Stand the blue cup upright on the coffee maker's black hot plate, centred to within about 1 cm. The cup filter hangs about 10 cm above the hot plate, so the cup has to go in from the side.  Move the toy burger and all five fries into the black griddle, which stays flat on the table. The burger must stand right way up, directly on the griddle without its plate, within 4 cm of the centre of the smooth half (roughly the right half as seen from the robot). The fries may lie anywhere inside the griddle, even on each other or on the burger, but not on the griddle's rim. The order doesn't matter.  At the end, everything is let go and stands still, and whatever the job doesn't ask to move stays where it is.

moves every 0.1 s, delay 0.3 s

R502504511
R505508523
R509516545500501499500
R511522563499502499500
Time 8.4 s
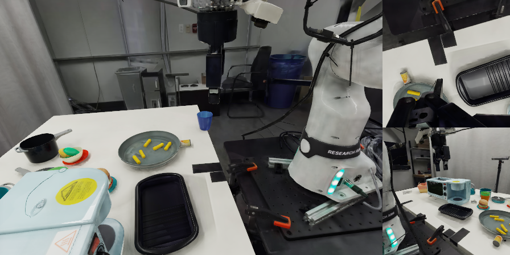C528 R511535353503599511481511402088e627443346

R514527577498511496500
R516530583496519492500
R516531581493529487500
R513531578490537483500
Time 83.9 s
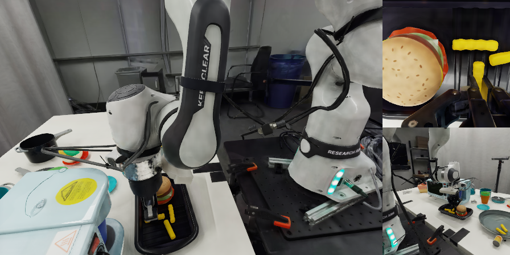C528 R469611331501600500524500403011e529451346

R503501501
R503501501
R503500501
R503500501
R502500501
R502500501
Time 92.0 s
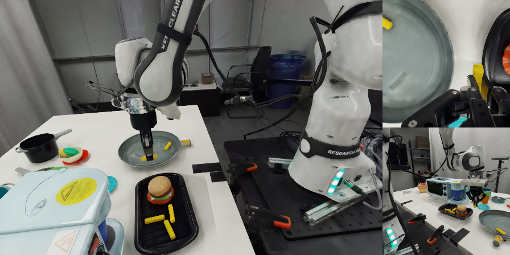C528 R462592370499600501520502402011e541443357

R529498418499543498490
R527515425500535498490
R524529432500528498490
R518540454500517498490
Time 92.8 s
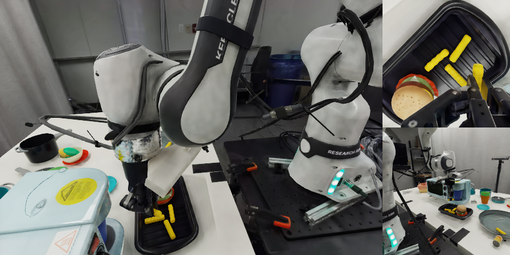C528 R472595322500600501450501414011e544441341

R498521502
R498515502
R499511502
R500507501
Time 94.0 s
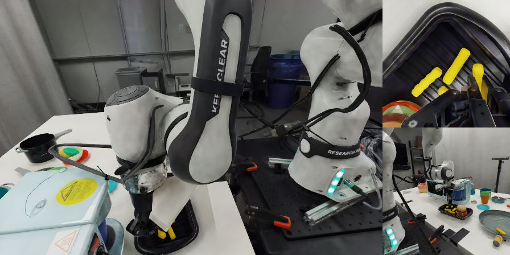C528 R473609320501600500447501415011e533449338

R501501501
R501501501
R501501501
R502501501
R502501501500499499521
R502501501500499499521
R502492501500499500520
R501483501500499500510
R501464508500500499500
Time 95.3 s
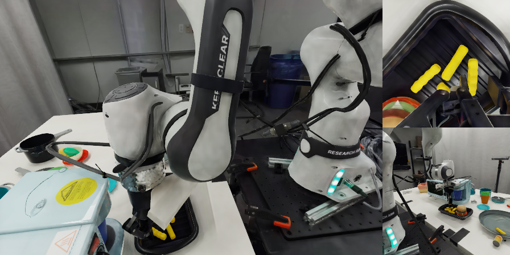C528 R472606321500600500446500416032e535447339

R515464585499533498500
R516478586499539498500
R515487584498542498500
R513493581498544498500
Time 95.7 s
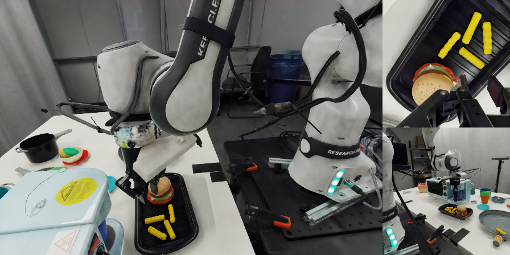C528 R468591337499600502432501426032e545440345

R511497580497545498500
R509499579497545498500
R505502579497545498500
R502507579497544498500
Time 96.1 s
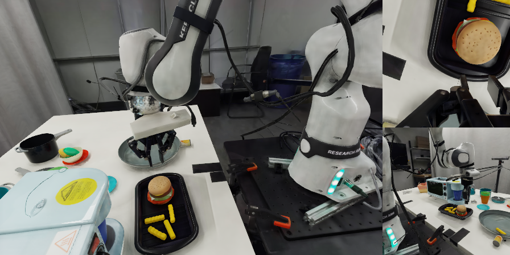C528 R469588365499600502408500461032e549438352

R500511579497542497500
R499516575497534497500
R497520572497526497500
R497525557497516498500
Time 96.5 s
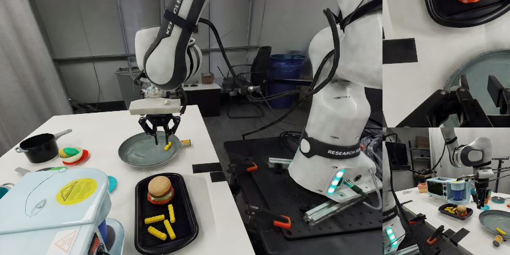C528 R471587390499600501400498506032e547440357

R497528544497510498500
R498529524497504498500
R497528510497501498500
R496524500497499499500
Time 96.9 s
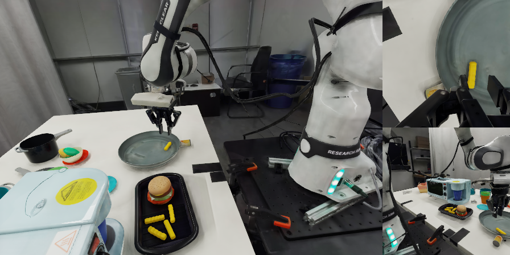C528 R471592412499600502405499532032e540445363

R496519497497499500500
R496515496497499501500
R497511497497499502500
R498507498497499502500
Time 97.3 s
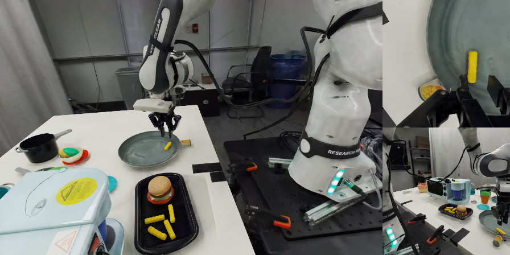C528 R471599417502600502406501535032e533450366

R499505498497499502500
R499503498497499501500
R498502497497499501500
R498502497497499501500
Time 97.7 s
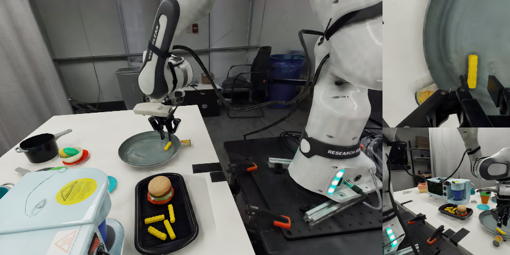C528 R470602417502600502406501535032e531452367

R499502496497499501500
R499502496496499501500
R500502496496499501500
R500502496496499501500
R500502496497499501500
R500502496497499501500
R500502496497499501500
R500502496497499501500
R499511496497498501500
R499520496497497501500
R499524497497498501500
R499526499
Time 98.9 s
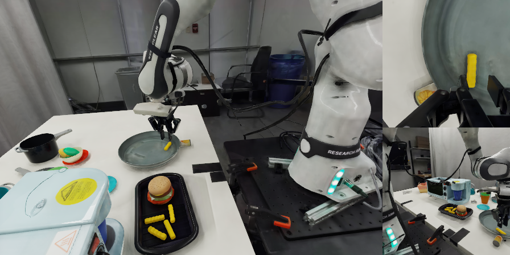C528 R470602418502600502406501535032e531452367

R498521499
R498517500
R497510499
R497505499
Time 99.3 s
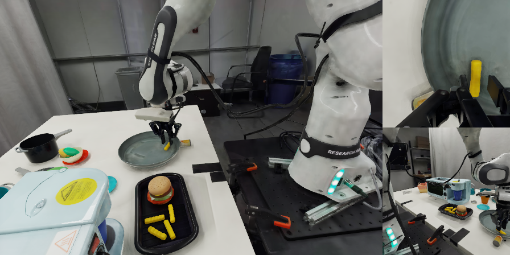C528 R471608417502600501406502533032e529455369

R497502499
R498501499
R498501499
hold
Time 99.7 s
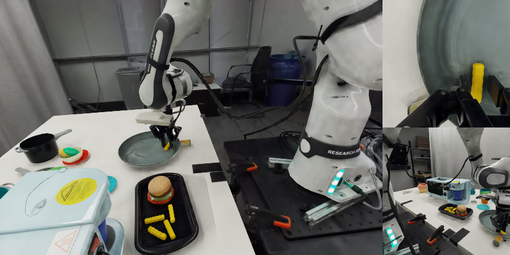C528 R470611417502600501406502533032e527457370

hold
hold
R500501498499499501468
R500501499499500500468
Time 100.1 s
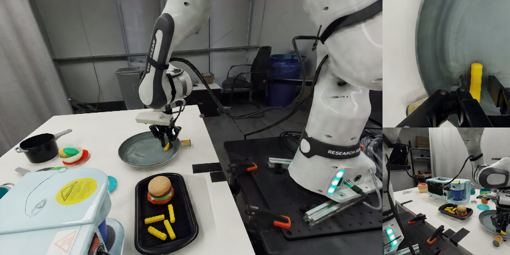C528 R470611417502600500406501533032e527457370

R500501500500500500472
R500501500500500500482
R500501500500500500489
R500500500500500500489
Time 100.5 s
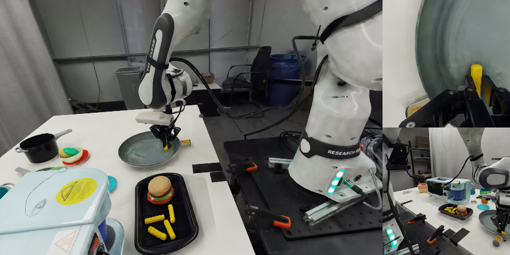C528 R470611417501600499406501533014e527457370

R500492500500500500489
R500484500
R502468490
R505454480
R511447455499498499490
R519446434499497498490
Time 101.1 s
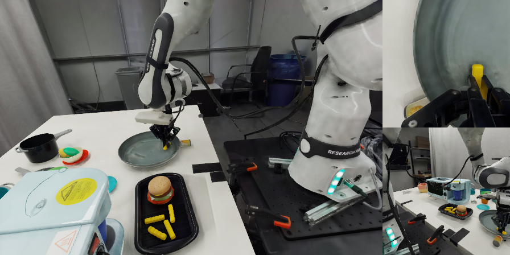C528 R469610417500600500405501533011e527456370

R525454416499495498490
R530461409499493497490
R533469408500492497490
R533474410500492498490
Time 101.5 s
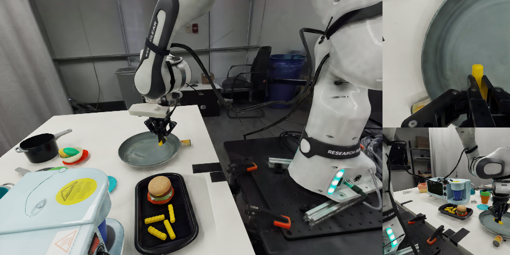C528 R467599407499600500404499529011e533449364

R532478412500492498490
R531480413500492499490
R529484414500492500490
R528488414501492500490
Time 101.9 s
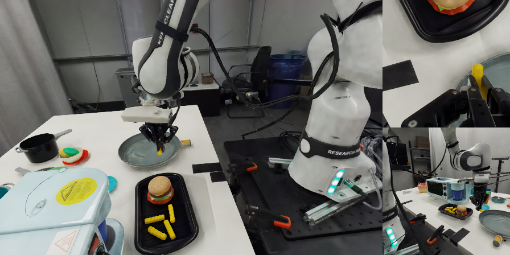C528 R470592381500600499402501520011e544441355

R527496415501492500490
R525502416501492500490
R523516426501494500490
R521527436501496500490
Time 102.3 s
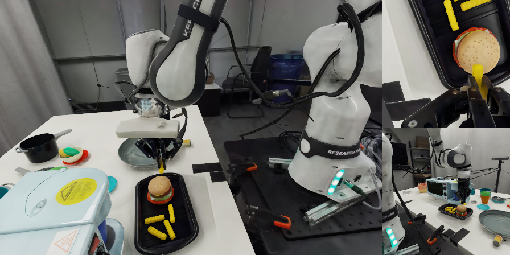C528 R475589354501600499401502510011e551437349

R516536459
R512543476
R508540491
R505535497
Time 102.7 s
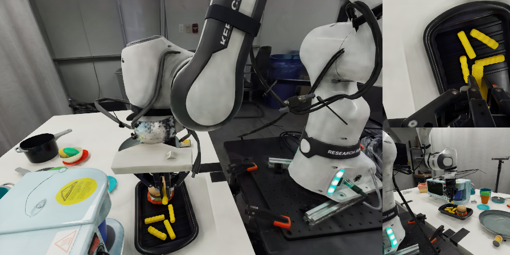C528 R479592331501600498400501502011e550438343

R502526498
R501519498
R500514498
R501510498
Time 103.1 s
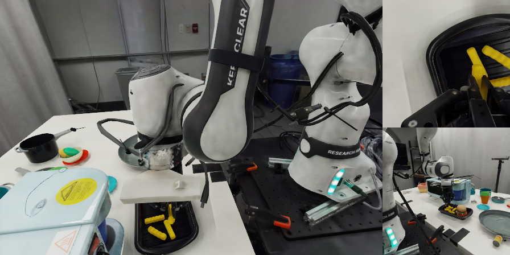C528 R482603327501600499400501502011e542442339

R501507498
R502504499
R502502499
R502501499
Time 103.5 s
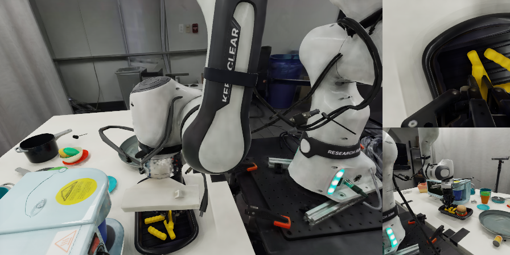C528 R482607327501600499400501502011e538445338

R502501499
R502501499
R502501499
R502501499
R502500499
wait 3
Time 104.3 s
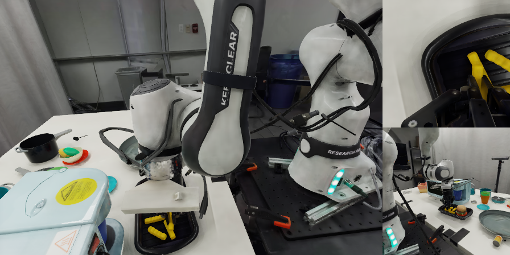C528 R482608327502600499400502503011e537446338

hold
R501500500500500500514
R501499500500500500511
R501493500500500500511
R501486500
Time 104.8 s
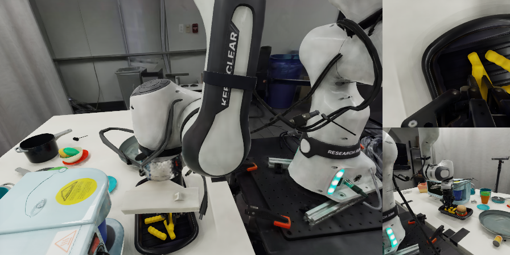C528 R482608327502600499400502503011e537446338

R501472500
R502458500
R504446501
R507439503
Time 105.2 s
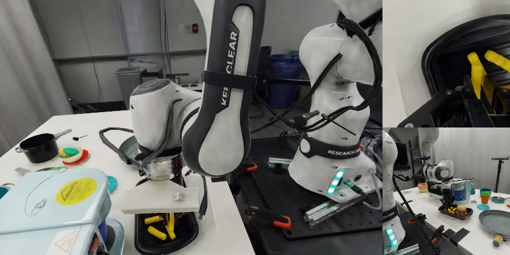C528 R481607326501600499400501503022e538445338

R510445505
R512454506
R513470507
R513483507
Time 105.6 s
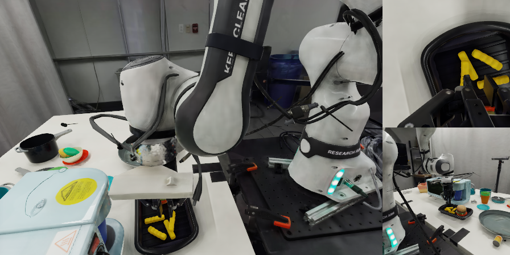C528 R479596325500600498400501504022e546440340

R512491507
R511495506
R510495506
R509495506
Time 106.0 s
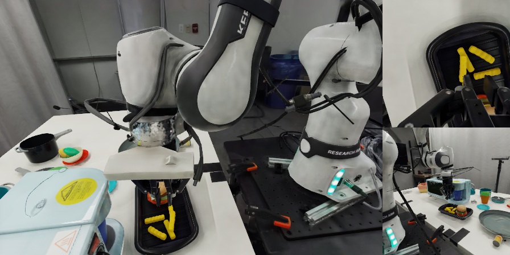C528 R479588325500600498400500504022e555436342

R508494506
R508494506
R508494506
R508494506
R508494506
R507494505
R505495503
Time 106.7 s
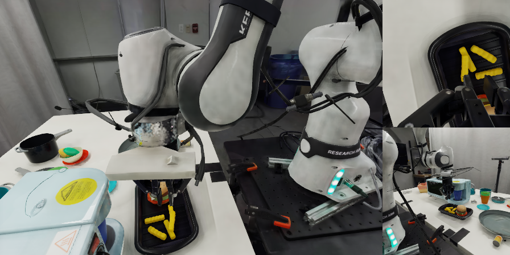C528 R480588325500600498400500504022e555436343

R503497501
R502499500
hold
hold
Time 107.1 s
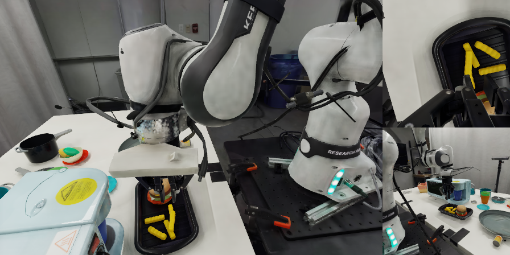C528 R482587327502600499400502503022e557435343

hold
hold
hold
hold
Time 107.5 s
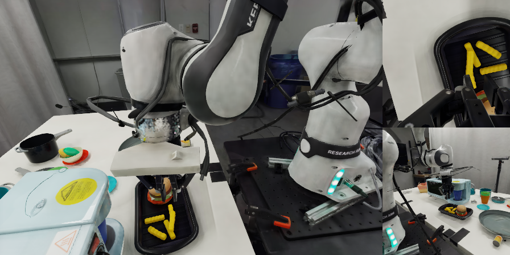C528 R482586327502600499400502503022e557435343

hold
hold
hold
hold
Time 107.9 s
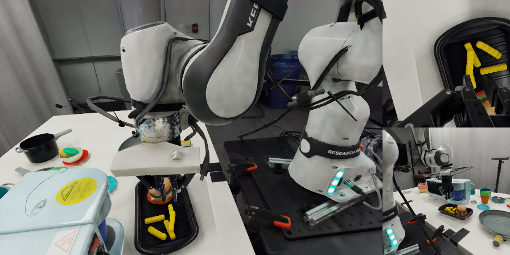C528 R482586327502600499400502503022e557435343

hold
hold
hold
hold
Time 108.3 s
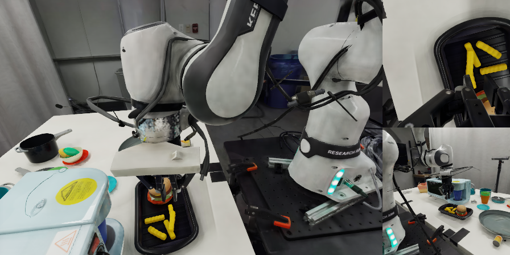C528 R482586327502600499400502503022e557435343

hold
hold
hold
hold
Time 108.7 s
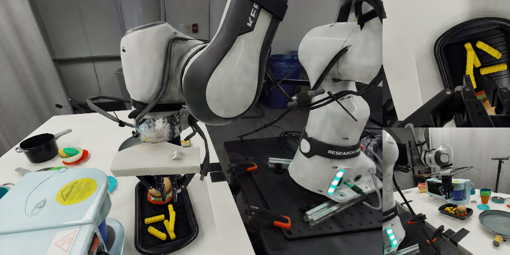C528 R482586327502600499400502503022e557435343

done
